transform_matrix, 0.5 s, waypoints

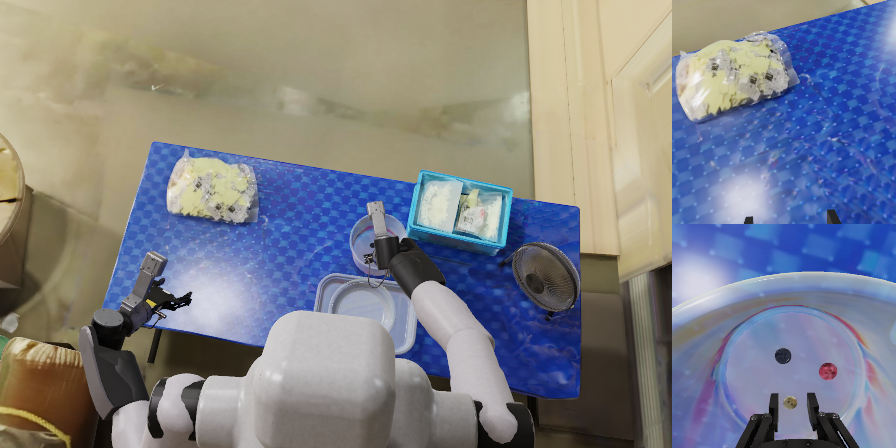R 422 -90 20, 17 3 -98, 17 -98 0, 26. L 269 421 174, 53 -22 -82, -41 -91 -1, 70. Camera 16 5 1548, 31 2 -95, 7 -100 0
right matrix: 0.970 0.173 0.172 0.422 0.171 -0.985 0.026 -0.090 0.174 0.005 -0.985 0.020; gripper: 0.026
left matrix: 0.745 -0.408 0.527 0.269 -0.341 -0.913 -0.224 0.421 0.573 -0.013 -0.820 0.174; gripper: 0.070

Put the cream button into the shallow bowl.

right matrix: 0.969 0.174 0.174 0.423 0.173 -0.985 0.024 -0.089 0.176 0.006 -0.984 0.015
